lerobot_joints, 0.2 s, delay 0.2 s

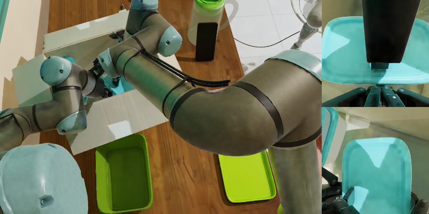R joints -62 -129 -80 -65 114 171, 624 46 61, -24 31 -92, 55 -73 -40, 84. L joints -83 -112 -118 -28 70 -122, 582 99 46, 23 -32 -92, -80 -60 1, 0. Camera 119 -26 901, 41 -5 -91, -12 -99 0
{"right_j1.pos": -61.6, "right_j2.pos": -129.5, "right_j3.pos": -79.9, "right_j4.pos": -65.1, "right_j5.pos": 113.6, "right_j6.pos": 171.1, "right_grip.pos": 95, "left_j1.pos": -83.4, "left_j2.pos": -111.9, "left_j3.pos": -118.5, "left_j4.pos": -27.8, "left_j5.pos": 70.1, "left_j6.pos": -122.1, "left_grip.pos": 0}

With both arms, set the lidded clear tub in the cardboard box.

{"right_j1.pos": -61.5, "right_j2.pos": -129.9, "right_j3.pos": -80.0, "right_j4.pos": -64.7, "right_j5.pos": 113.9, "right_j6.pos": 171.1, "right_grip.pos": 94, "left_j1.pos": -83.5, "left_j2.pos": -112.3, "left_j3.pos": -118.5, "left_j4.pos": -27.1, "left_j5.pos": 69.8, "left_j6.pos": -122.1, "left_grip.pos": 0}
